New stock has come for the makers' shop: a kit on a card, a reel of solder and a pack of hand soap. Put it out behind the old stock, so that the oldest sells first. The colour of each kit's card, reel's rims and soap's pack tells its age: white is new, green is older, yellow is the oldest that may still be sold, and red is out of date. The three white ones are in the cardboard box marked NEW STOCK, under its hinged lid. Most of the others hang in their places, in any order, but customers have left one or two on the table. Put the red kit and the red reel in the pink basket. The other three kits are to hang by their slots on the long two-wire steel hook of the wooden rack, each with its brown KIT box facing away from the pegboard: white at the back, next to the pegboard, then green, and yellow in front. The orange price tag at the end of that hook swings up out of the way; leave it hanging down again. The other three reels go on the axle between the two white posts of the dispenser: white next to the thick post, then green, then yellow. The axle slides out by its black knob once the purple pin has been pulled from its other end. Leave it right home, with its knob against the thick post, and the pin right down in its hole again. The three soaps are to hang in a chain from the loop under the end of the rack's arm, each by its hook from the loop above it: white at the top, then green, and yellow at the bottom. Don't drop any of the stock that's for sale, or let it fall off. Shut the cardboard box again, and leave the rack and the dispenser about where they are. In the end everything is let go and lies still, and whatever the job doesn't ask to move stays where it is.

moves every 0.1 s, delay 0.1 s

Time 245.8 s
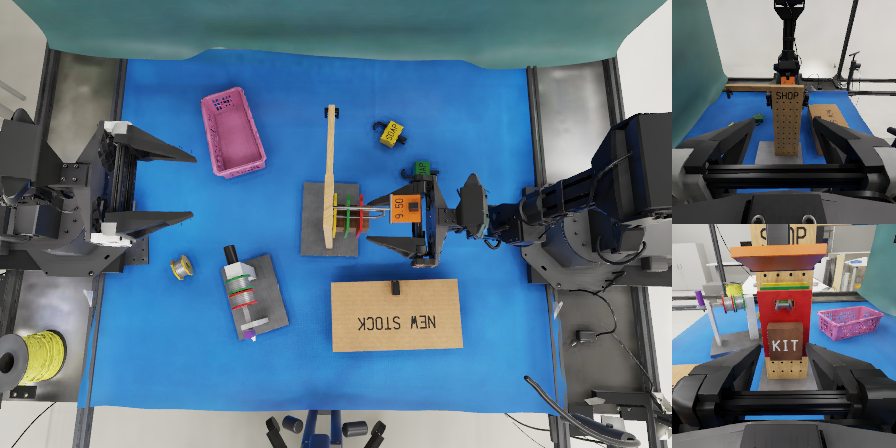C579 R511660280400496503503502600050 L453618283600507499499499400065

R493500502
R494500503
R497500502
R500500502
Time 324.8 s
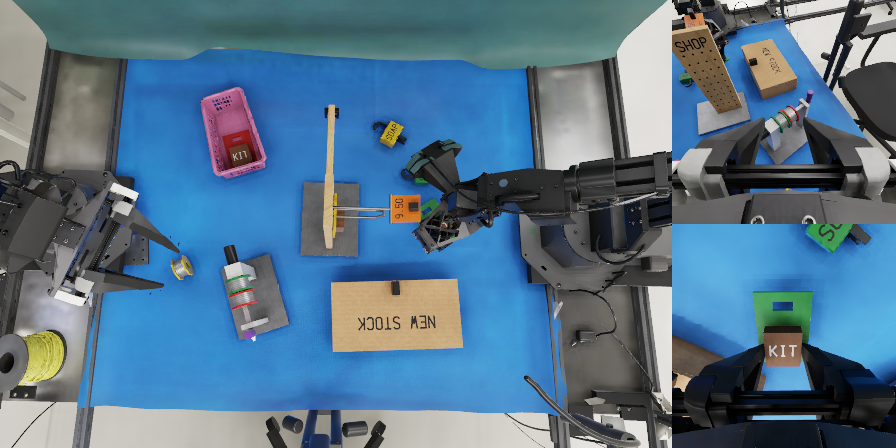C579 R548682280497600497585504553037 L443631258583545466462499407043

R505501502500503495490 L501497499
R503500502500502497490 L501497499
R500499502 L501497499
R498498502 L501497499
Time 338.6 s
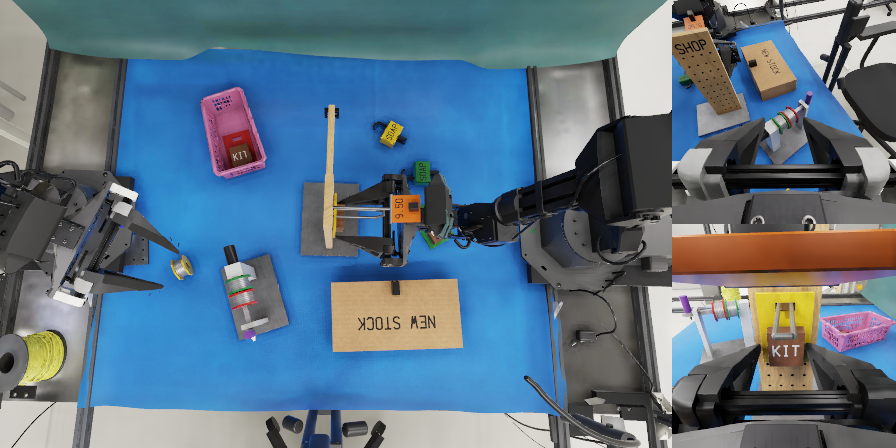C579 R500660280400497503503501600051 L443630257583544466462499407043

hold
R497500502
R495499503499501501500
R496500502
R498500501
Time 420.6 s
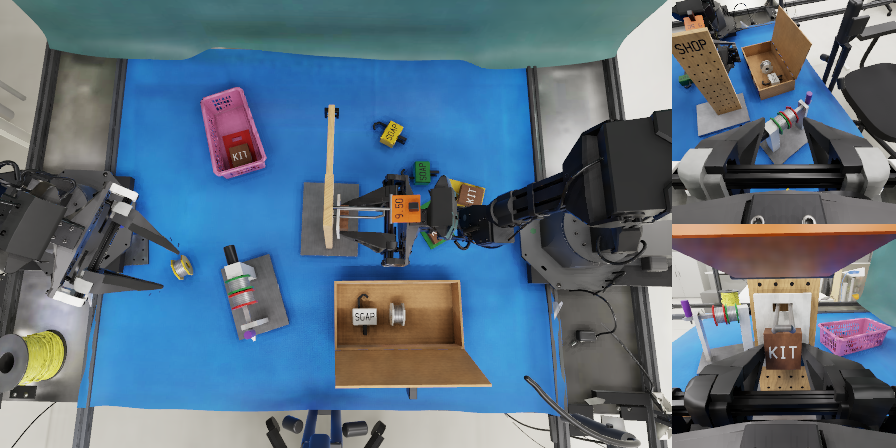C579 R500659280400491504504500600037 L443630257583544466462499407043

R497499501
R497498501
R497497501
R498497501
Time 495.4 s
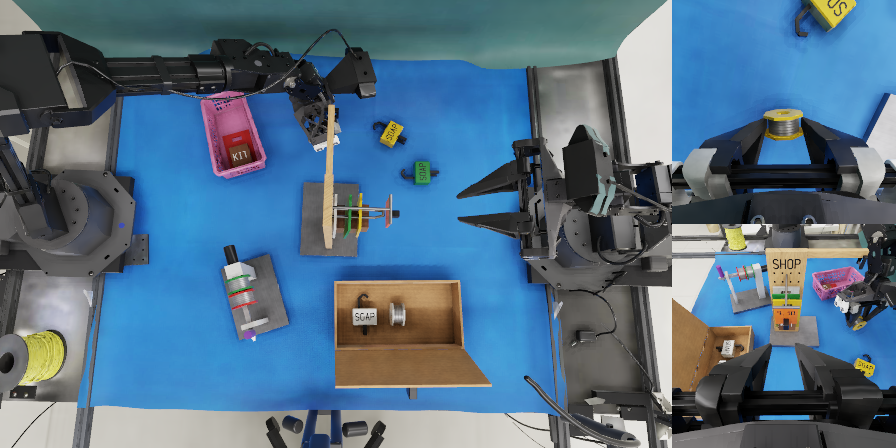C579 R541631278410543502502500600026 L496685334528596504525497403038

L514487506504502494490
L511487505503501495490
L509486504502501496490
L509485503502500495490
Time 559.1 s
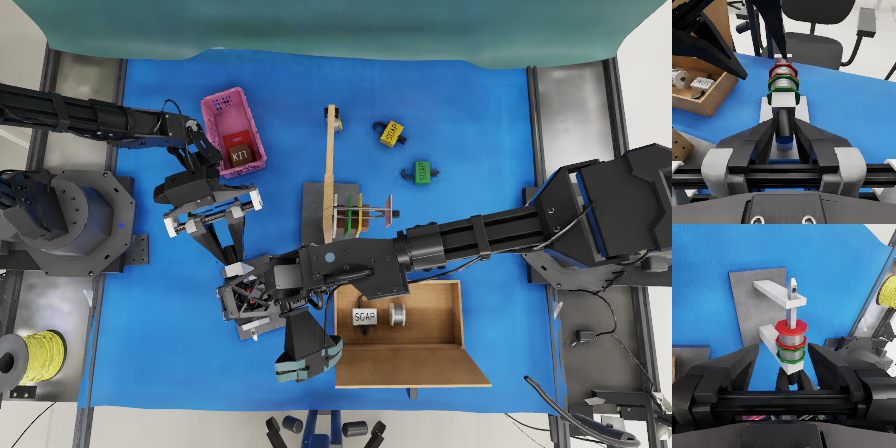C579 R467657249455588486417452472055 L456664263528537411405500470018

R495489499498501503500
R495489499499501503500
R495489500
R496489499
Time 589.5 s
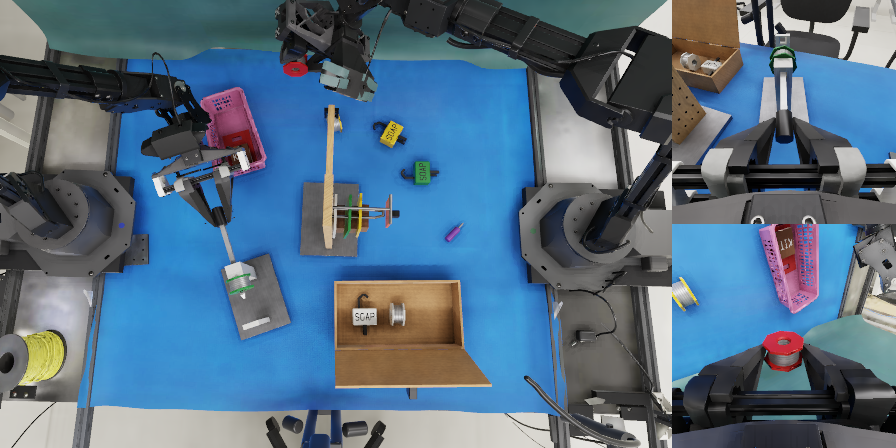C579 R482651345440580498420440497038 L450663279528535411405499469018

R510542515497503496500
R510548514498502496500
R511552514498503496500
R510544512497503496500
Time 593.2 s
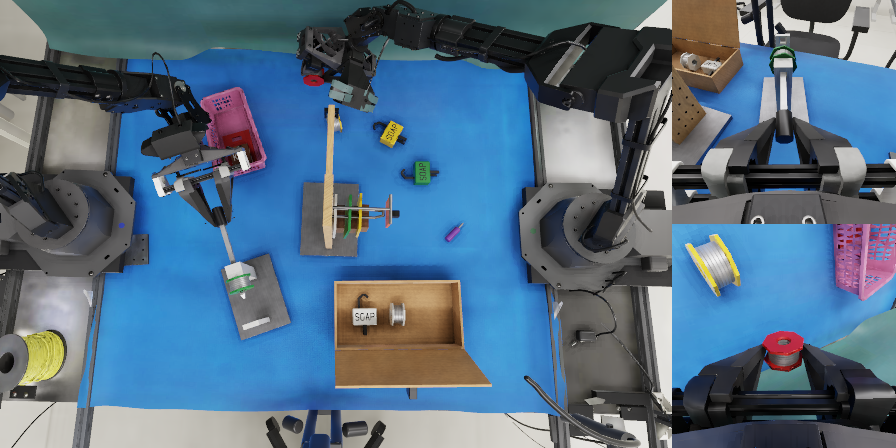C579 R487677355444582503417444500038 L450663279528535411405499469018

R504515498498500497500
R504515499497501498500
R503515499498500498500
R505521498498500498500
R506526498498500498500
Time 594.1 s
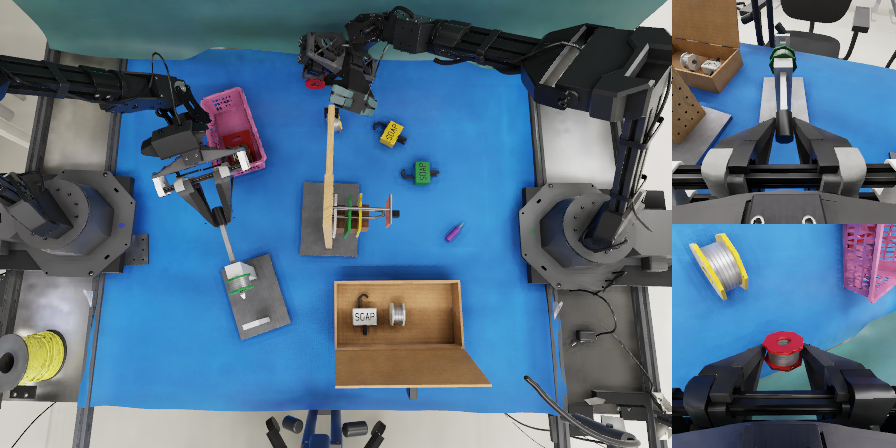C579 R488680355444583504417444500038 L450663279528535411405499469018

R504508498497500498500
R502500499498500498500
R502501500
R501500502
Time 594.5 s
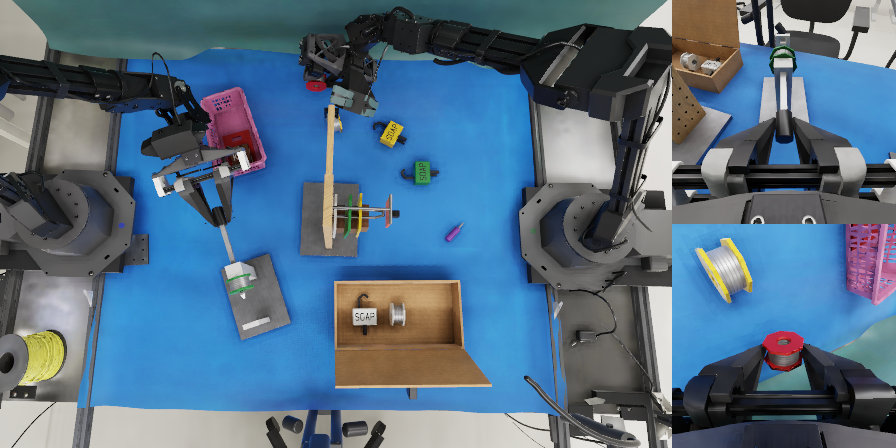C579 R489681354445584502416445500038 L450663279528535411405499469018

R500499502
R499499502
R499499502
R499499502
hold
R499500502
R500500502
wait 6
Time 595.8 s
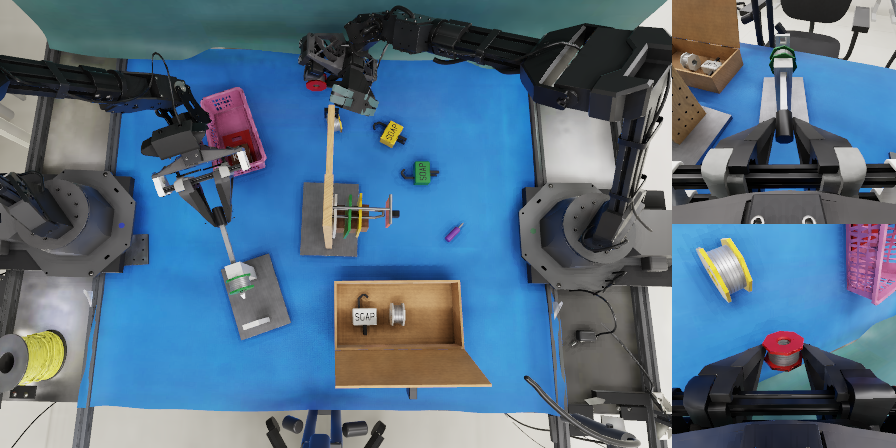C579 R488680355445584502416445501038 L450663279528535411405499469018

hold
R501501501
R501502501
hold
R500502499
R500502500
R500502500
R500502500
R501503499
R500503500
R501506499
R501508499
R501509499
R502512499
R502516498
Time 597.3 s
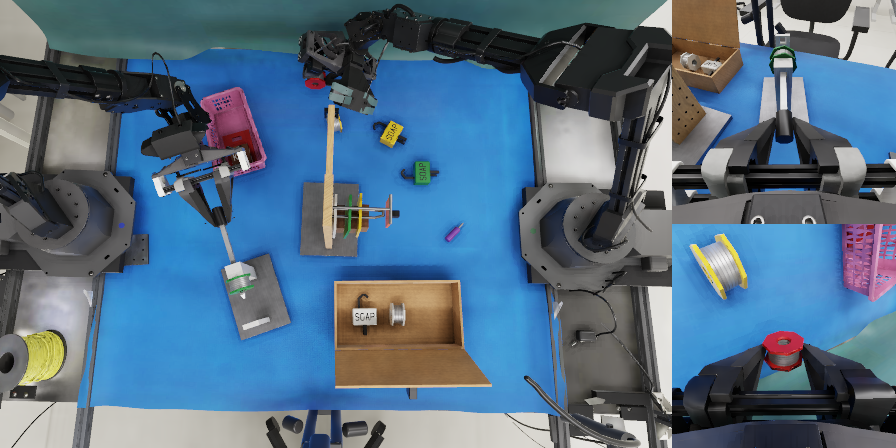C579 R488680355444583503417444501038 L450663279528535411405499469018

R502515498
R503516498
R503517497
R504517497
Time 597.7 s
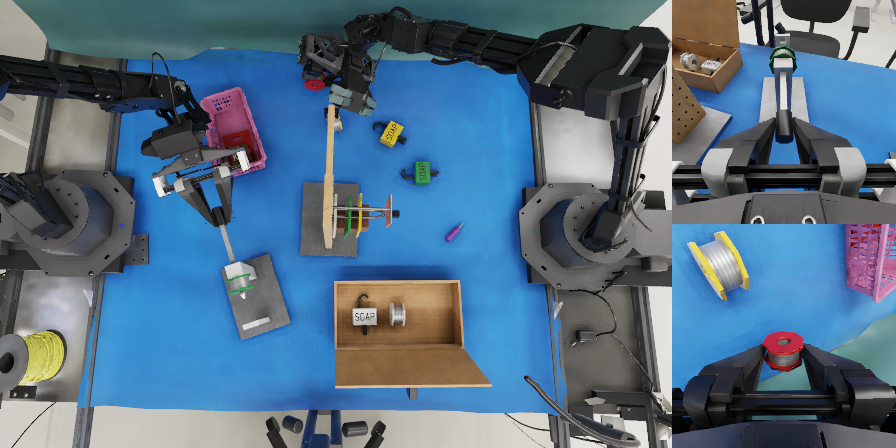C579 R487682356444583503417444501038 L450663279528535411405499469018

R504518497
R505520496498500497500
R505518496498500497500
R505518497
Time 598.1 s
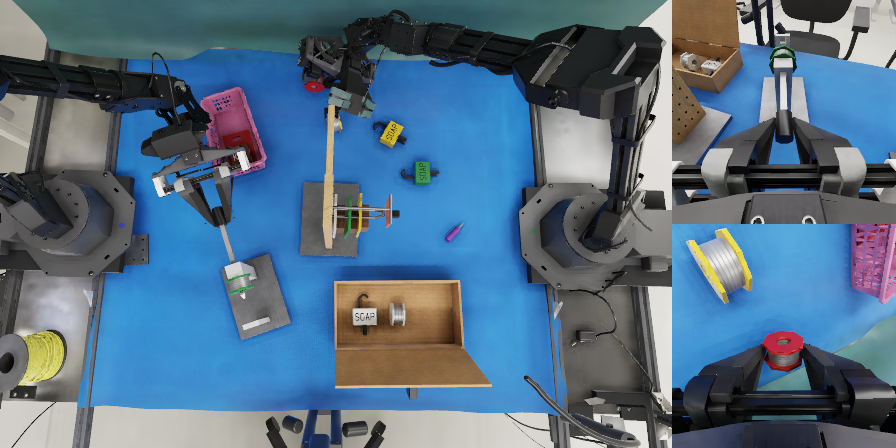C579 R487684356444583503417444501038 L450663279528535411405499469018

R504518496
R504517496
R504517496
R504518496
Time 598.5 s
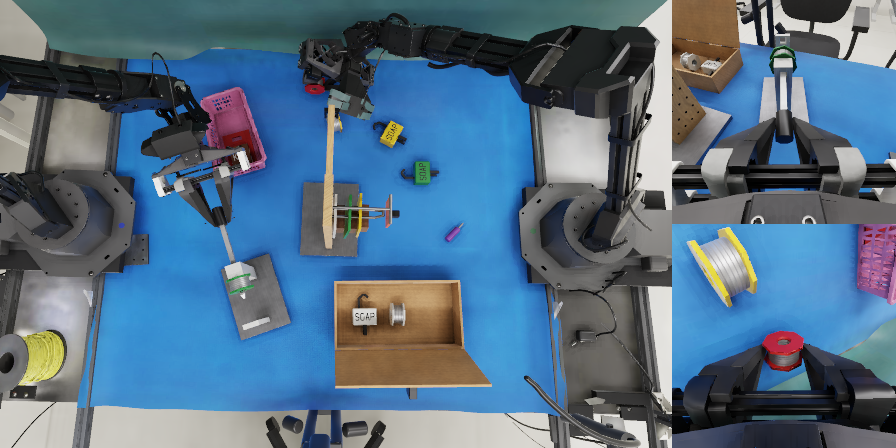C579 R487686356444583503417444502038 L450663279528535411405499469018

R504517496
R505516495
R500500500500500500500
R500500500
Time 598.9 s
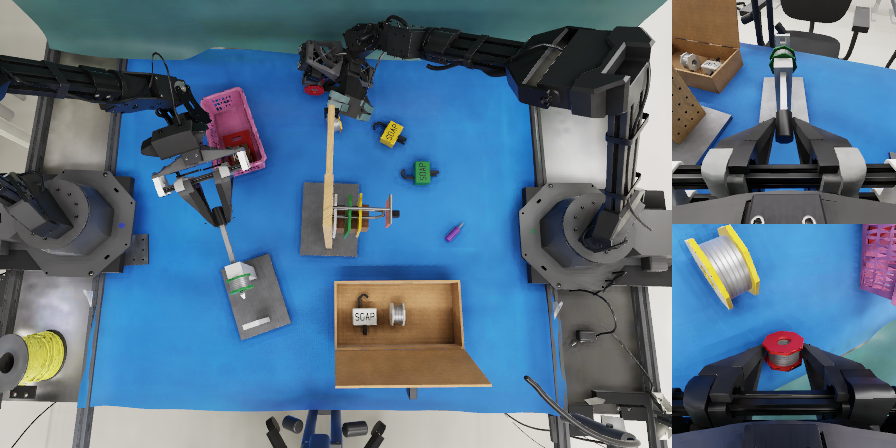C579 R487687356444583503417444502038 L450663279528535411405499469018

hold
R501502498
R501502498500500500519
R500502499500499500519
R500502499500499499513
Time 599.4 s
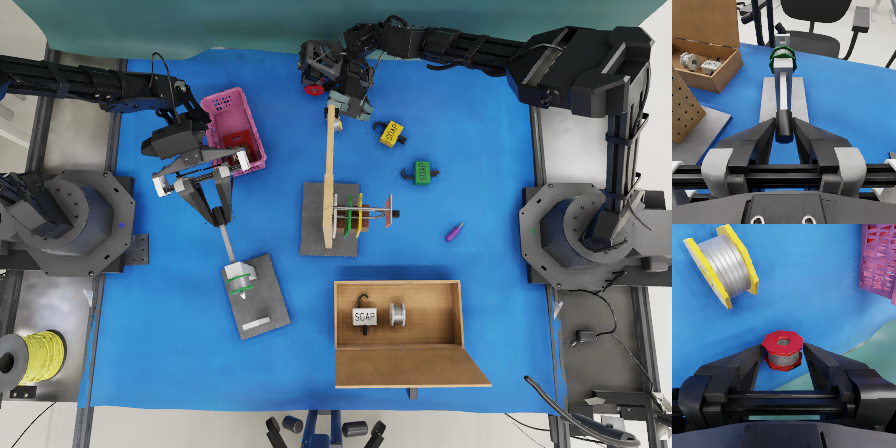C579 R486687356443582504418443502054 L450663279528535411405499469018

R502504498
R502505498
R502505498
R502505498
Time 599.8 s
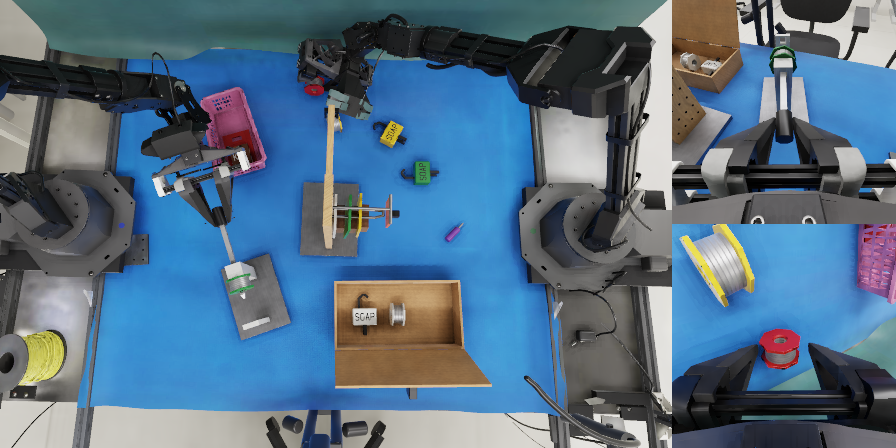C579 R487686356444582503418443502056 L450663279528535411405499469018

R502505498
R502505498
R502505499
R502505498
R502505498
R502505498
R502505498
R502505498
R502505498
R502505498
R502505498
R502505498
R502504498
R501504498
R501504498
R501503499
R502504499
R501503498
R501504498
R501503499
R509490498498500500500
R516478497497499500500
R511460491497498501500
R499442488498498503500
R488434480500496505500
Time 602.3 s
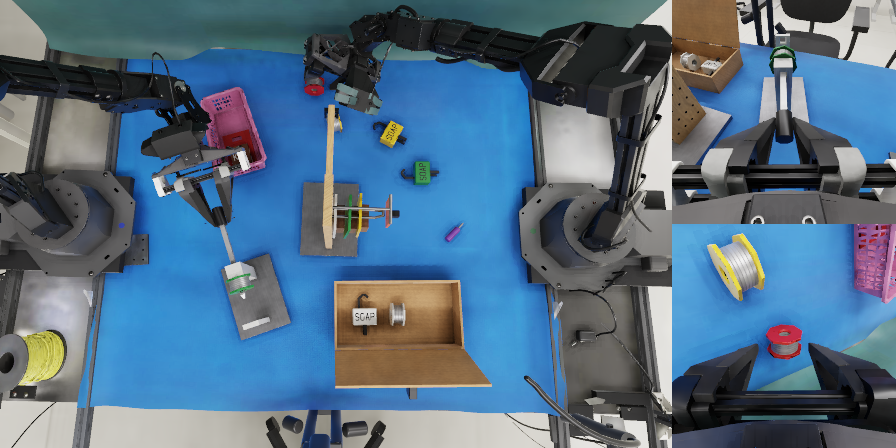C579 R491679354445583499417445503056 L450663279528535411405499469018

R480432476501495506500
R474430472503494507500
R473430471504494507500
R473431469505495508500
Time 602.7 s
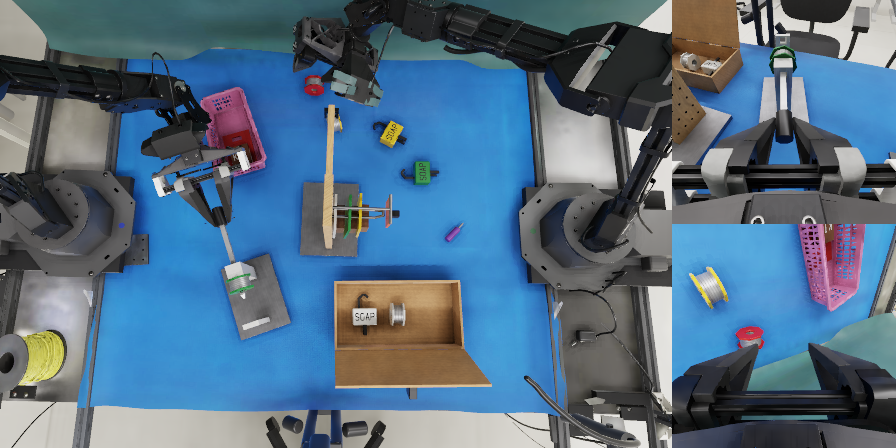C579 R484660346441581496419441498056 L450663279528535411405499469018

R473433468505495508500
R472435463505495509500
R473437460505495508500
R475442454505494508500
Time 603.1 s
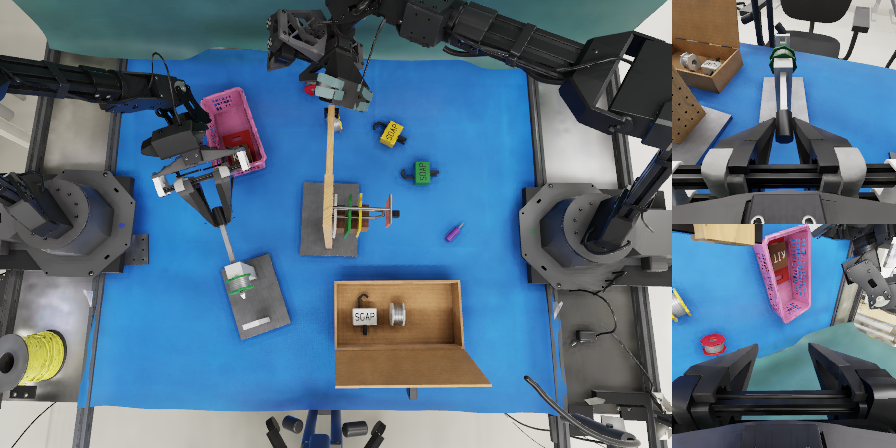C579 R476643335437577497423437491056 L450663279528535411405499469018

R476445450504494508500
R480456452503494507500
R484464455502495506500
R486470457501496504500
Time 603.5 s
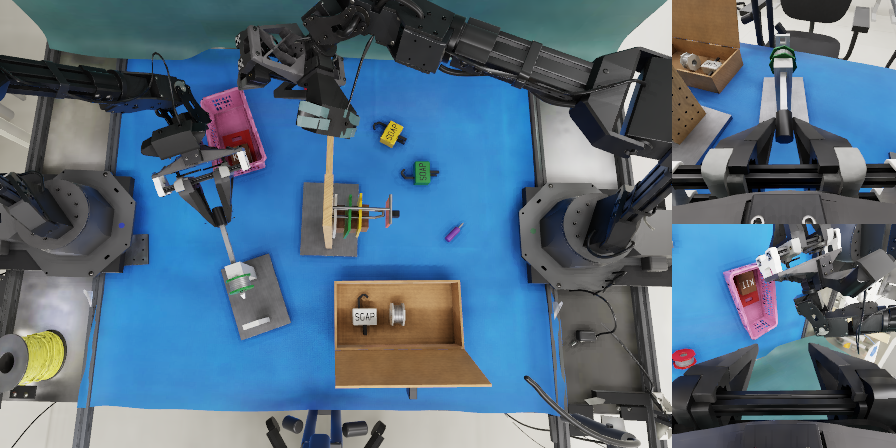C579 R469632319434575494427434484056 L450663279528535411405499469018

R487476458500496503500
R487482456500496503500
R487487456499496502500
R486493457499496501500
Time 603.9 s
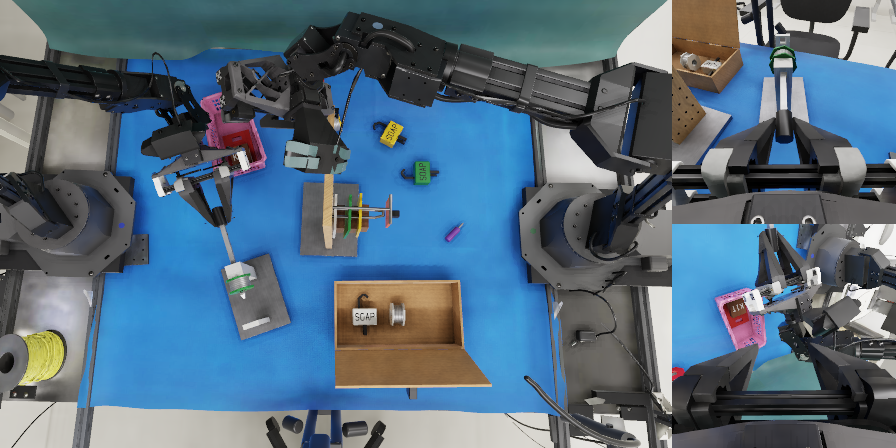C579 R465629305434575491427434481056 L450663279528535411405499469018

R486499458499496501500
R485508459498496499500
R489505473
R489508473499498499500
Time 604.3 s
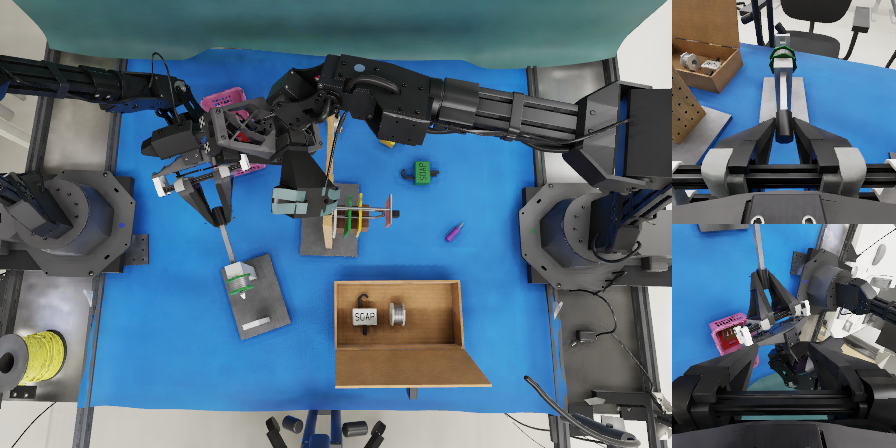C579 R461632292436576487427435478056 L450663279528535411405499469018

R489512471499499499500
R487516465498498498500
R490510471
R492509471499498499500
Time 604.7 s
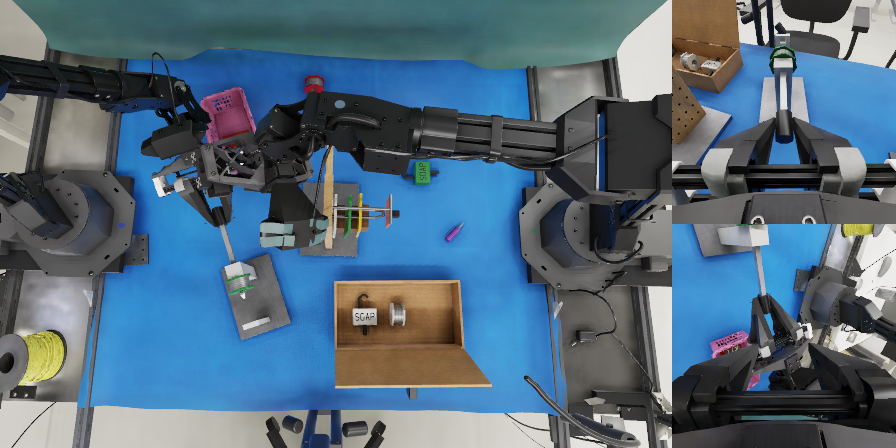C579 R459638283440578485425438477056 L450663279528535411405499469018

R493512470499499499500
R492517466499498498500
R494511472
R498512471499498498500
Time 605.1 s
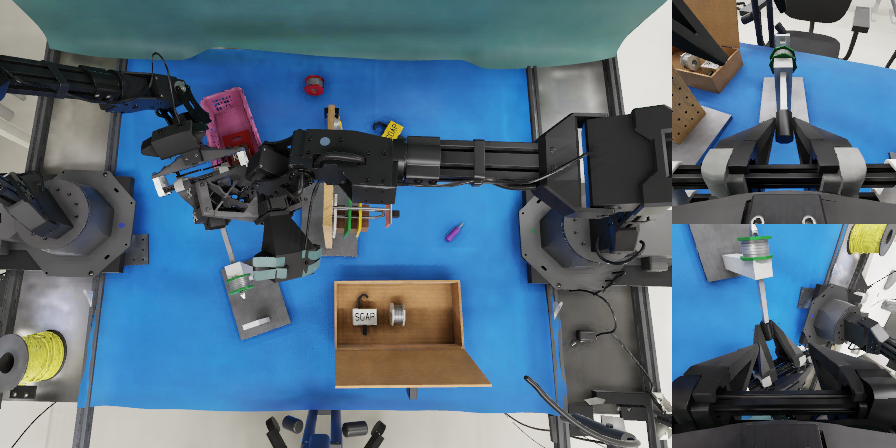C579 R458644274443581483423441476056 L450663279528535411405499469018

R501513470499499497500
R503517468499498496500
R504514471500498497500
R507514476500498496500
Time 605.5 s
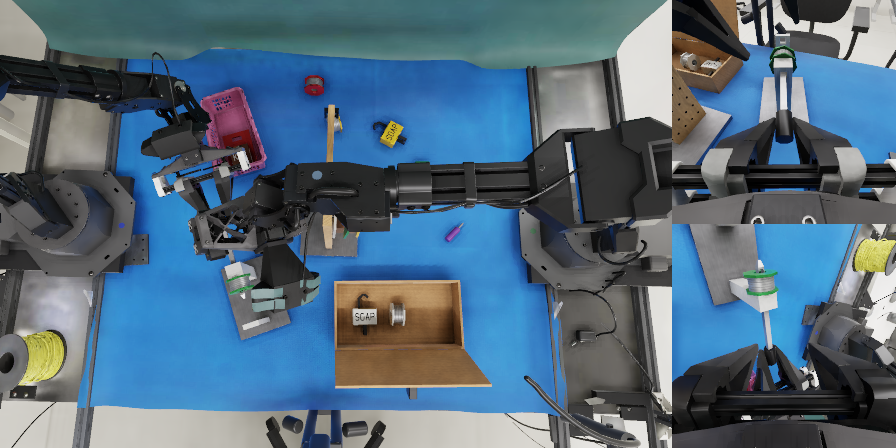C579 R458648265446583482421444475056 L450663279528535411405499469018

R508512482500499496500
R509513484500499496500
R509511484500499496500
R507509485499499497500
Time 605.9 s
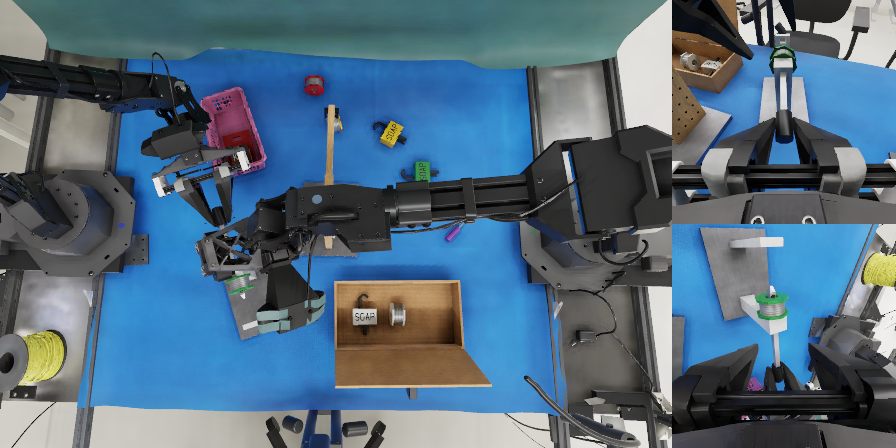C579 R461652261450585482419447474056 L450663279528535411405499469018

R506507487
R505506489499499498500
R505505488
R505504489499500498500
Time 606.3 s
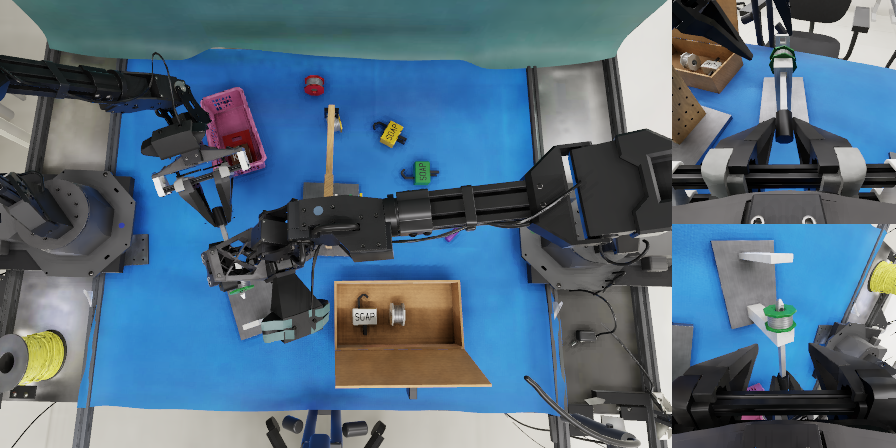C579 R462654258452586482418449473056 L450663279528535411405499469018

R505505489
R503502491
R502501493
R501500495
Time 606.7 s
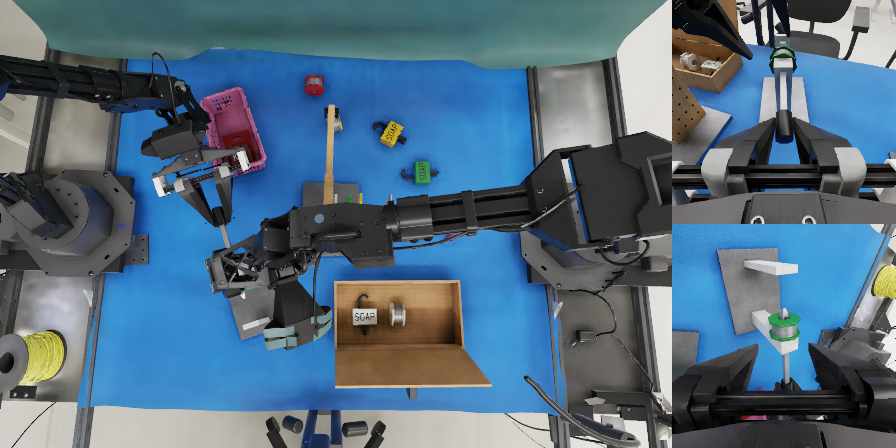C579 R463655257454587482417450473056 L450663279528535411405499469018

R501499495
R501499495
R501499495
R500499495
R500499495
R501499496
R500499497
R500498497
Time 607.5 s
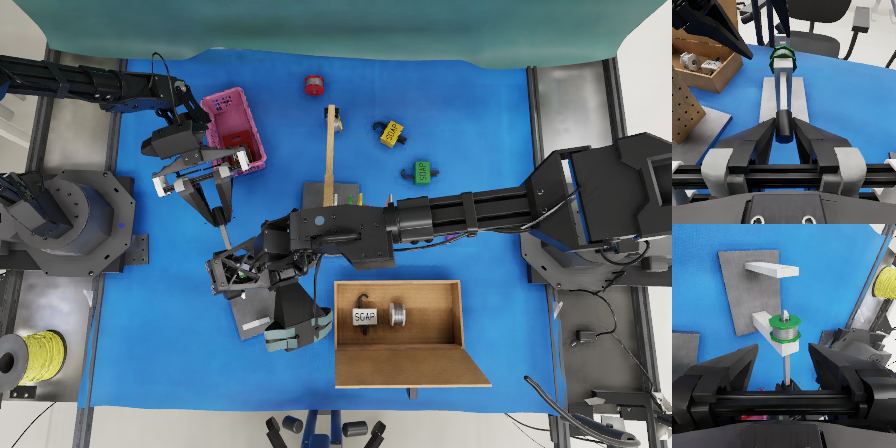C579 R464655256454587481417450473056 L450663279528535411405499469018

R500499497
R500498497
R500498497
R500498497
R500498497
R500498498
R500498498
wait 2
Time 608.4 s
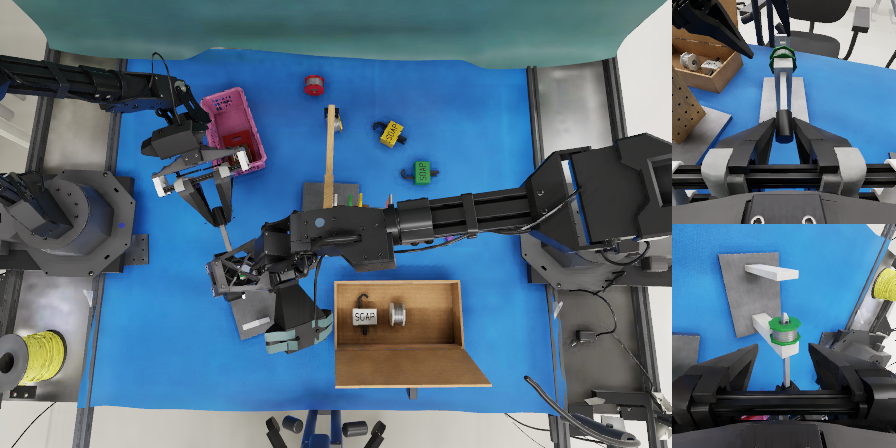C579 R464655255454587481417450474056 L450663279528535411405499469018

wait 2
R495505499
R491510497
R487517497
R488518497
R490513498
R491511498
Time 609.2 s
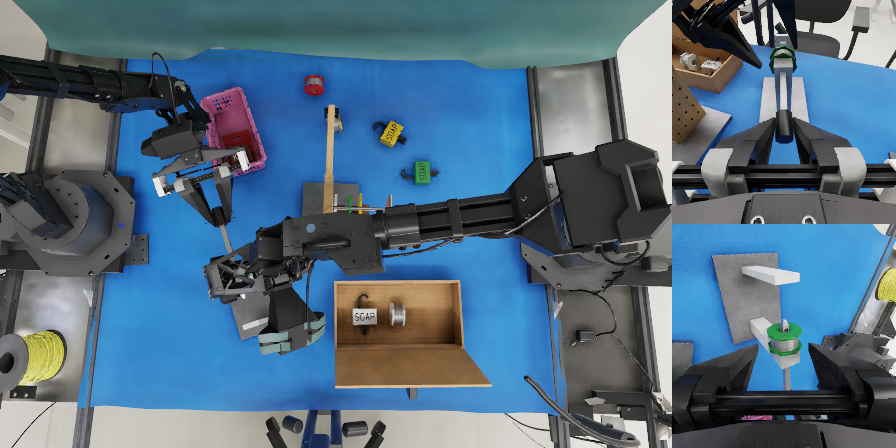C579 R461661255454587481417450474056 L450663279528535411405499469018

R492510498
R492510498
R493508497
R493508497
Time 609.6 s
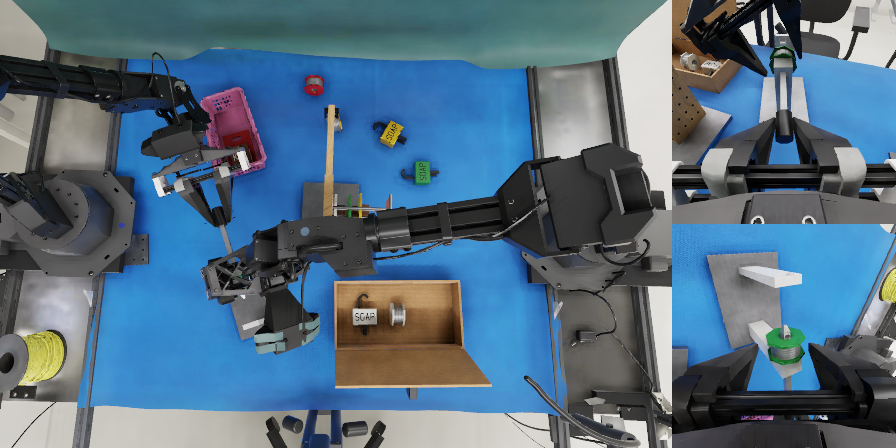C579 R459664254454587481417450474056 L450663279528535411405499469018

R494505497
R496503498
R496501499
R498502498501499500500
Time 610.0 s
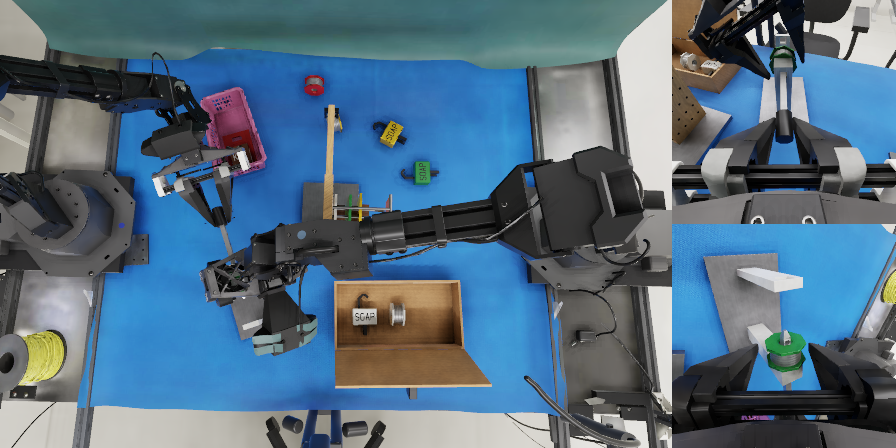C579 R459665254454587481417450474056 L450663279528535411405499469018

R498503497
R499503497
R498502499
R498502500
R498502500
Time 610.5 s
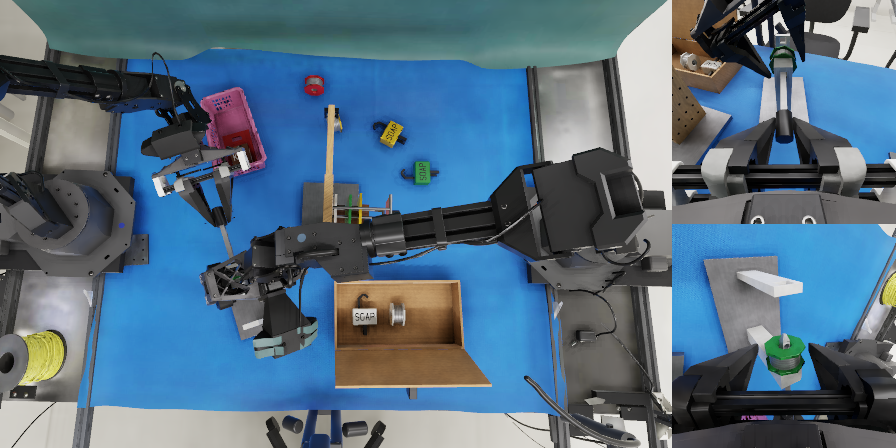C579 R459665253454587481417450473056 L450663279528535411405499469018

R498502500
R498502501
R498502500
R498502500
R499503500
R498502500
R498502500
R498502500
R498502500
R499503501
R499503501
R499502500
R499502500
R498501500
hold
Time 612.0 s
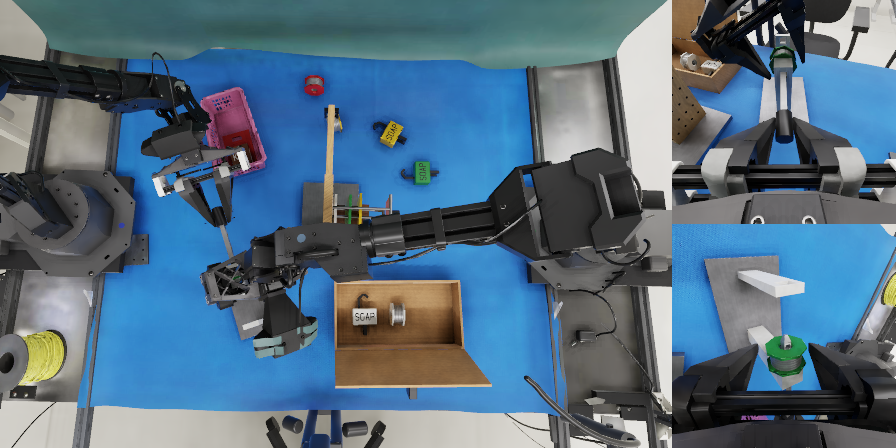C579 R459666253454587481417451473056 L450663279528535411405499469018

hold
hold
hold
hold
hold
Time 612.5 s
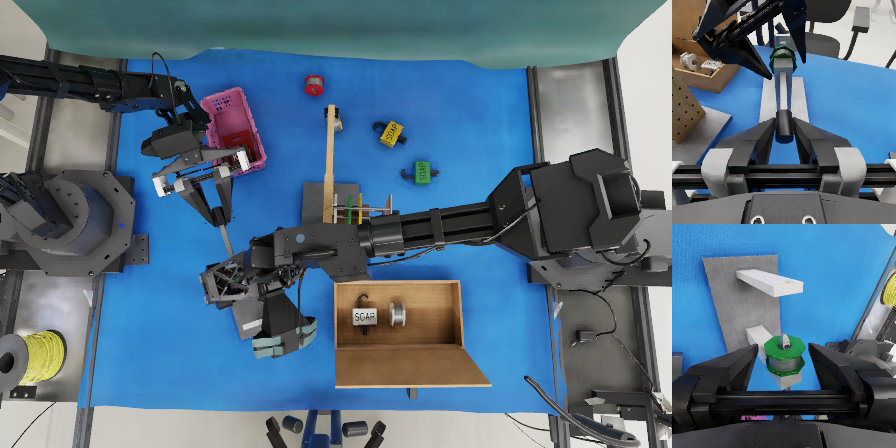C579 R458666253454587481417450473056 L450663279528535411405499469018

R499499502
R497499505
R497499506
R498500505
R499500505
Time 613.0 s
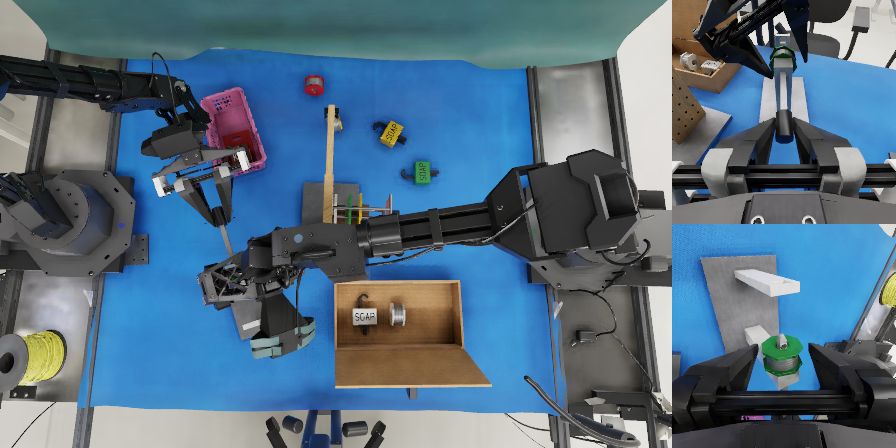C579 R458666253454587481417451473056 L450663279528535411405499469018

R500501503
R502503502
R501502502
R502503502
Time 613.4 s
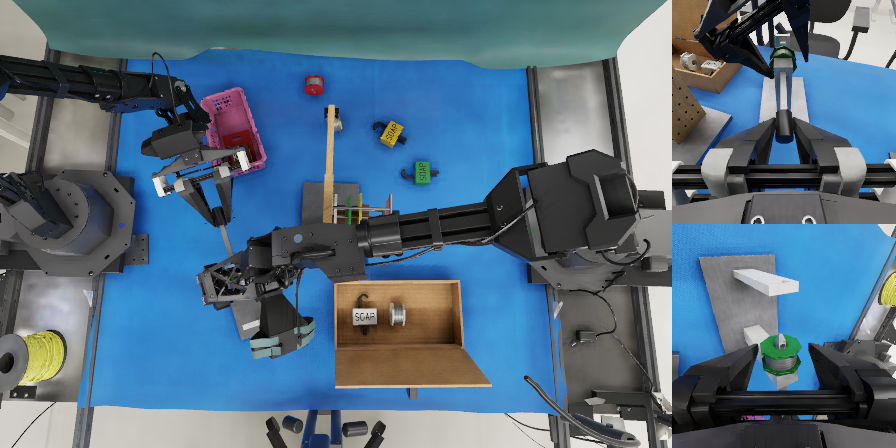C579 R457665253454587481418450473056 L450663279528535411405499469018

R503503503
R503503503
R503503503
R503503503
R503503502
R503503503
R503502502
